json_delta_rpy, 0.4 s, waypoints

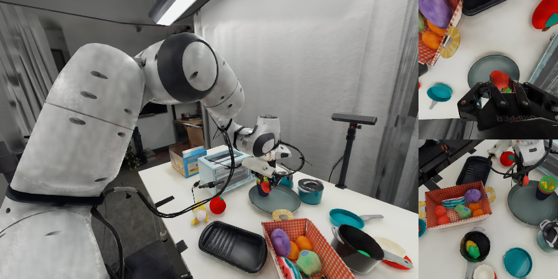R 668 129 142, 12 11 -99, -11 99 9, 42. Camera 110 -280 590, 52 80 -29, 82 -56 -9

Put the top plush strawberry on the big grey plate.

{"arm": {"position": {"x": 31.5, "y": 21.9, "z": -58.8}, "rotation": {"roll": 0.9, "pitch": -1.6, "yaw": 7.7}, "grip": 0.02}}
